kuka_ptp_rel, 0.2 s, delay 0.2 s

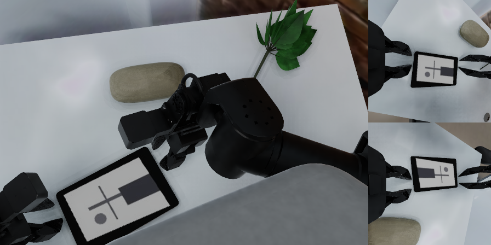R joints -32 -19 63 -106 35 49 81, 330 48 19, -11 35 -93, 96 28 0, 31. L joints 38 53 6 -141 -6 54 -52, 241 270 20, 16 -34 -93, -91 -42 0, 30. Camera 144 24 841, 29 -4 -96, -14 -99 0

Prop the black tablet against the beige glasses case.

R: PTP_REL {A1 0.20, A2 0.03, A3 -0.04, A4 0.55, A5 -0.19, A6 -0.49, A7 -0.47}
R: GRIP(30.2)
L: PTP_REL {A1 -0.25, A2 -0.09, A3 -0.52, A4 0.58, A5 -0.09, A6 -0.41, A7 0.29}
L: GRIP(30.0)
